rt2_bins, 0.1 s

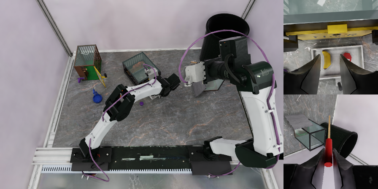R 267 -236 401, 65 33 -69, 68 16 72, 14. L 390 -29 46, 69 36 -63, 50 -87 5, 33. Camera -176 1 949, 50 4 -86, 0 -100 -4

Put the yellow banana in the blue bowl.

0 128 128 128 128 128 128 255 128 128 128 128 128 128 155
